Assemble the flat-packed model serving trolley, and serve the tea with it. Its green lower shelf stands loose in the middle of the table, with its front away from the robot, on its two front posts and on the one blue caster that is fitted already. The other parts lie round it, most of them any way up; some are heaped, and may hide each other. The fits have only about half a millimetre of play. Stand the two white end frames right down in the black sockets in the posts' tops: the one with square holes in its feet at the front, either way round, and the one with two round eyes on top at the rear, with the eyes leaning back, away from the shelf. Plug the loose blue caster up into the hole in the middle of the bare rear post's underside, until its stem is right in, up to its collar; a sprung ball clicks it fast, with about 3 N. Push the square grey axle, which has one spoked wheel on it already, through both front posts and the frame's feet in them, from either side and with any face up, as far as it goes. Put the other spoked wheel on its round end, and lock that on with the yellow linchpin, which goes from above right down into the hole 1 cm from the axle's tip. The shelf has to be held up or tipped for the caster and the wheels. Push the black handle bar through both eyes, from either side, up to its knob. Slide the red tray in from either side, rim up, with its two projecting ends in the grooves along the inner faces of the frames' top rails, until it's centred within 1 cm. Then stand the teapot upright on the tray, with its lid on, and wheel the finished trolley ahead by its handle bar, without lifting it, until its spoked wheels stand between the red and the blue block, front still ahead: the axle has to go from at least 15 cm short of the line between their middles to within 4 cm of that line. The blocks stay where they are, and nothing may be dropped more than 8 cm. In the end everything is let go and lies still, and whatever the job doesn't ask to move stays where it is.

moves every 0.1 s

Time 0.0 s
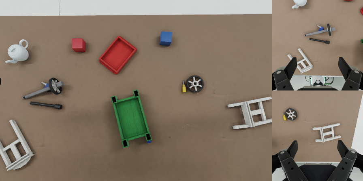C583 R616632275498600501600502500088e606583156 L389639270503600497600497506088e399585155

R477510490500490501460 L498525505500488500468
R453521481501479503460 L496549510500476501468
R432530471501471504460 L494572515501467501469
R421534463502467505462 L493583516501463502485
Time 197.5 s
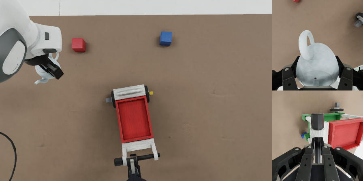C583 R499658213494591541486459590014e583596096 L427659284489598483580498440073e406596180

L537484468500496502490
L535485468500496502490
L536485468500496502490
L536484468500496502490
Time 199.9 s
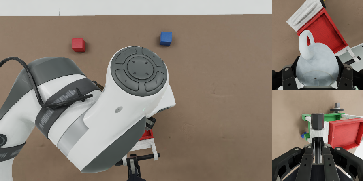C583 R499658213494591541486459590014e583596096 L493641245490598480588499452073e423594171

L517538490501494501490
L511535491501494501490
L507527492501495501490
L504522493502496501490
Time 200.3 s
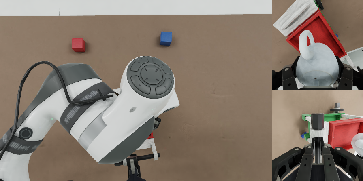C583 R499658213494591541486459590014e583596096 L498650244491597479589499455073e423595172

L502519494502497501490
L501517494502497501490
L500516493502497501490
L499514494502497501490
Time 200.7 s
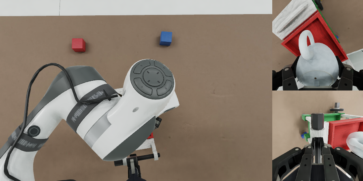C583 R499658213494591541486459590014e583596096 L499655243491597479589499455073e423595172

L499511494502497500490
L498510494502497500490
L497511494502497500490
L496510494502497501490
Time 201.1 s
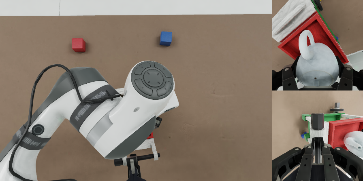C583 R499658213494591541486459590014e583596096 L499658243491597479589498455073e423595172

L496508494502497501490
L496505494503497501490
L496504494503497501490
L496503494503497501490
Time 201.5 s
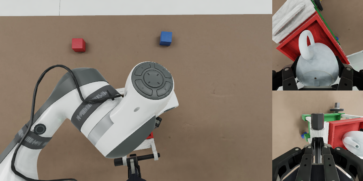C583 R499658213494591541486459590014e583596096 L499659243491597479589498455073e423594171

L496502494503497501490
L495502494502498501490
L495503494
L496504495
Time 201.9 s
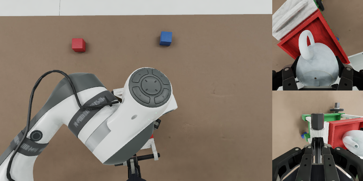C583 R499658213494591541486459590014e583596096 L498658242491598481590500457073e422593169

L499504497
L501504500
L502502501
L502501502
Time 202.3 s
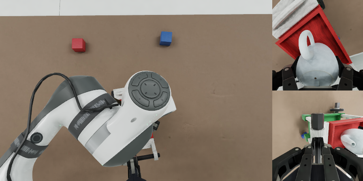C583 R499658213494591541486459590014e583596096 L498660241491598481590500457073e422592168

L502500502
L502500502
L502500502
L502500502
L502500502
L502500502
L502500502
L502500502
L502499502
L502499502
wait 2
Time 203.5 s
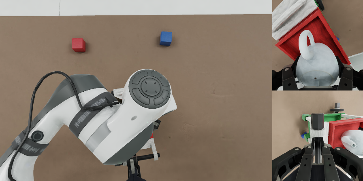C583 R499658213494591541486459590014e583596096 L498660242491598481590500457073e422593169

hold
L498500499
L498499498
L498499498
L498499498500500501515
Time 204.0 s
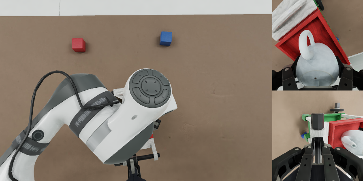C583 R499658213494591541486459590014e583596096 L499660242491598481590500457073e422593169

L498500499500500501515
L499500499500500500515
L499500500500500500513
hold
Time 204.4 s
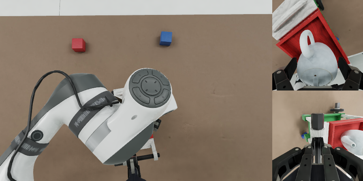C583 R498658213494591541486459590014e583596096 L499659242491598481590499457088e422593169

L499502499
L499502499
L499502499
L499502499
L499502499
L499502499
L501491502
L503481504500500499500
L505462508
L507447512
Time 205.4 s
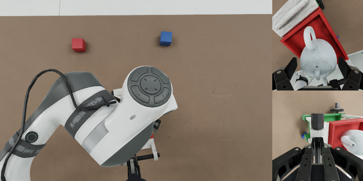C583 R498658213494591541486459590014e583596096 L498653242491598480590500457088e422593169

L493441506502500497500
L479443501503499496500
L456457490505499494500
L437466478506500493500
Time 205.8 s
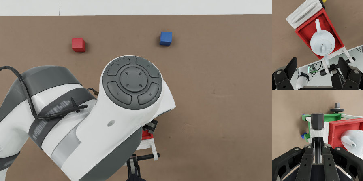C583 R498658213494591541486459590014e583596097 L492638242495598483591497458088e420591165

R502500505 L422478467507499492500
R503500509 L414489460509499491500
R502501515 L412503456510498491500
R502501520 L413514454510498490500
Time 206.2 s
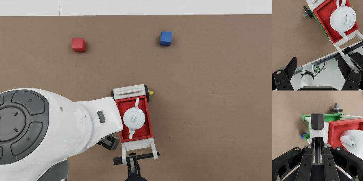C583 R498658214493591541486458590014e582595097 L469632234502599488590493458088e409583141

R501502525 L417526455510498490500
R500504528 L421534456510498490500
R500504533 L425541458509498490500
R500504536 L429544460509499490500
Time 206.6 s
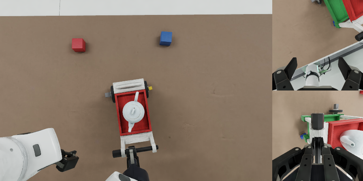C583 R497658220491591541488458590014e580594102 L445639223509599495591490459088e400585115

R501504538500500497490 L452533471508499491500
R501504540500499497490 L476520481507500493500
R500504541500499497490 L494508491505500496500
R500504543500499496490 L503502498504501497500
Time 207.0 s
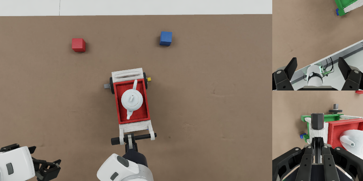C583 R496658230491591541488458590014e577591111 L434646216514599499590487459088e397589101

R500504544500499496490 L505500502503501498500
R500504544500499497490 L506500503503501498500
R500504545 L504501501
R499504544 L502500500
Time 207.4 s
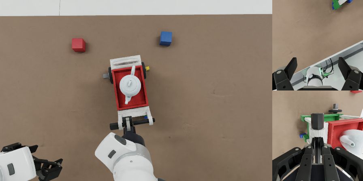C583 R494658242492591542487458590014e574589122 L436646217515599500590486458088e397589101

R499504544499500497490
R498503543 L499499498
R498503542 L498499498
R499503540 L498499498
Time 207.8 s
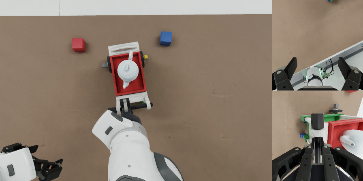C583 R493658255492591541486458590014e573588135 L436646217515599501590486458088e397590100

R500503538
R500503535
R500504533500500496490
R500504531500500496490
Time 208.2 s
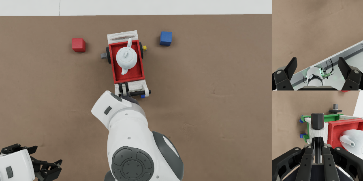C583 R491658265490591541488458590014e570589143 L435646217515599502590487458088e397590099

R501504530500500496490
R500504529500500495490
R499505527500500495490
R498507526500500494490
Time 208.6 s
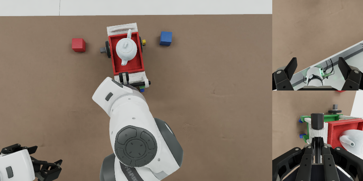C583 R491657272489591541488458590014e567591147 L435646217515599502590487458088e397590099

R498508523500501494490
R499508521500501494490
R500508516500501494490
R502508511500500495490
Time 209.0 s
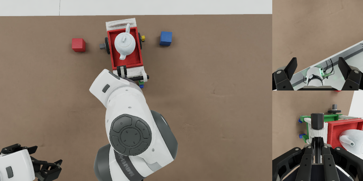C583 R490657277490591541488458590014e562594150 L435646217515599502590487458088e397590099

R503509508500500495490
R504509506499500495490
R504508506499500496490
R504508506499500496490
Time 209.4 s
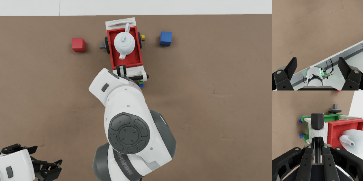C583 R490657277491591541487458590014e561595150 L435646217515599502590487458088e397590099

R504507506500500496490
R504506505500501496490
R503504503500501497490
R503504500
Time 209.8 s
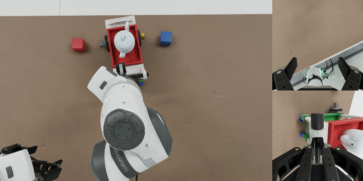C583 R490658279493591541486458590014e559596151 L435646217515599502590487458088e397590099

R503504499
R504504498
R504503498
R504503498
R504503498
R504503498
R503503498
R503503498
R503503498
R503503498
R503503498
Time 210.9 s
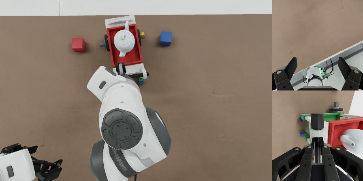C583 R490658279494591542486458590014e558597151 L435646217515599501590487458088e397590100

R503503497
R503503497
R503503497
R502503497
R502503497
R502503498
R502503498
R502503497
R501501499
R499500500500500500490
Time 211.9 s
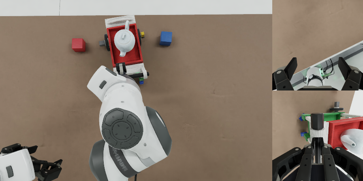C583 R490658279494591541486458590014e558597151 L435646217515599502590487458088e397590100

R499500500500500500537
R499500500500500500537
R499500500500500500537
R496498500501499501526
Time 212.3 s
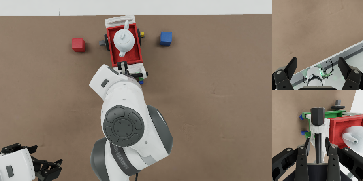C583 R492659280495591540487459590037e558597151 L435646217515599501590487458088e397590100

R493497499501499501513
R493497498
R493497498
R493497499
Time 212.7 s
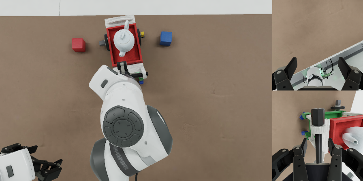C583 R491659279495591540486459590050e558597151 L435646217515599501590487458088e397590100

R494497500
R496498501
R498499501
hold
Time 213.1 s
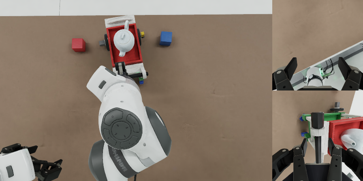C583 R490658279494591541486459590050e558597151 L435646217515599501590487458088e397590100

hold
R501492497
R502484493
R503469484
R506457476
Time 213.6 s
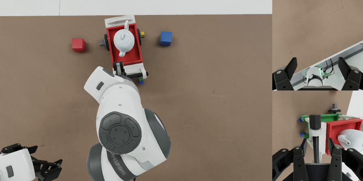C583 R489655279493590542486457589050e558597150 L435646217515599501590487458088e397590100

R510450462
R514448452
R517450445497501500500
R518455442496501500500
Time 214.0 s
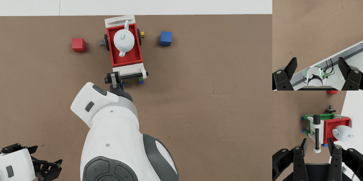C583 R488635267494588546485453587050e566591143 L435646217515599501590487458088e397590100

R518478457494501500500
R516500474493501500500
R516516491494501499500
R516520499496502498500
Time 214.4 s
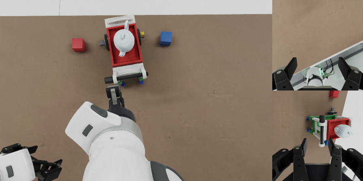C583 R489628258491590544485455588050e574587140 L435646217515599501590487458088e397590100

R515518500497502497500
R512515499497502498500
R509511499497501499500
R506506499
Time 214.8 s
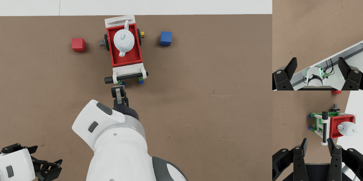C583 R491631258494590543486457589050e575587141 L435646217515599501590487458088e397590100

R504502499
hold
hold
hold
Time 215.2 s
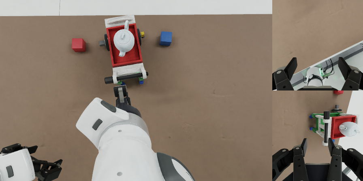C583 R492632258493591540486459590050e578586143 L435646217515599501590487458088e397590100

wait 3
R501499501
R501498501
R501499501
R501498501
R501498501
R501498501
R501499501
R500499501
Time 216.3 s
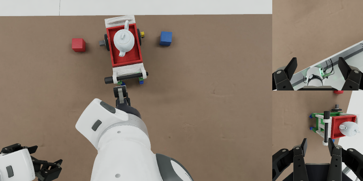C583 R492632258494591541486459590050e577586142 L435646217515599501590487458088e397590100

hold
hold
hold
hold
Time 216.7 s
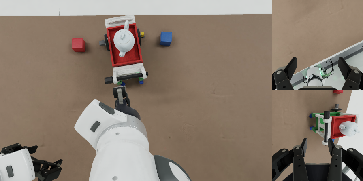C583 R492632258494591541486458590050e577586142 L435646217515599501590487458088e397590100

done
